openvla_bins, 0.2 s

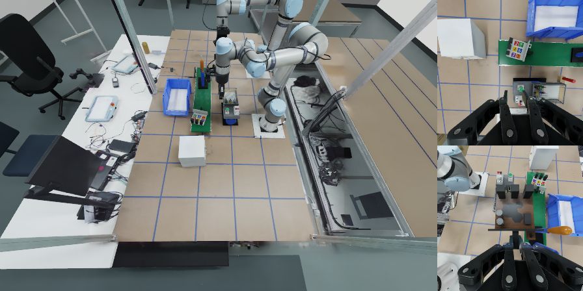R 24 -717 1176, 0 75 66, -99 7 -9, 15. L 14 -322 971, -4 49 87, -5 -87 48, 38. Camera 1032, 5 -49 -87

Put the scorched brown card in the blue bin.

120 123 112 128 127 126 1 128 128 128 128 128 128 111
